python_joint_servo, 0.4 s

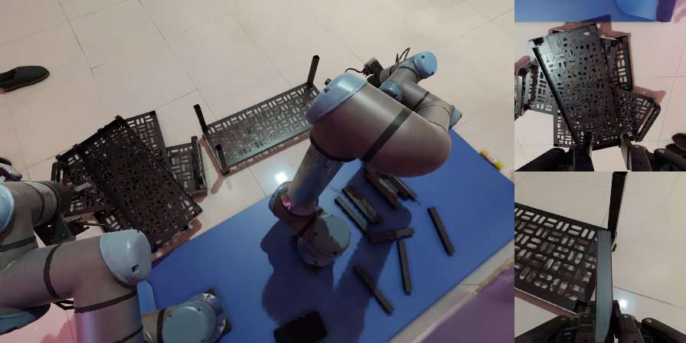R joints 16 -78 110 -122 -59 90, 400 -651 161, 48 15 -86, 28 -96 -1, 21. L joints 71 -126 112 -102 -80 -15, 377 290 421, 45 2 -89, 1 100 3, 36. Camera -2 24 1003, 34 -20 -92, -51 -86 0
right.servo_j([0.272, -1.366, 1.927, -2.122, -1.035, 1.578])
right.gripper.move(0.021)
left.servo_j([1.241, -2.191, 1.962, -1.780, -1.403, -0.258])
left.gripper.move(0.036)

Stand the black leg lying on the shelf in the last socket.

right.servo_j([0.269, -1.370, 1.923, -2.117, -1.035, 1.575])
right.gripper.move(0.000)
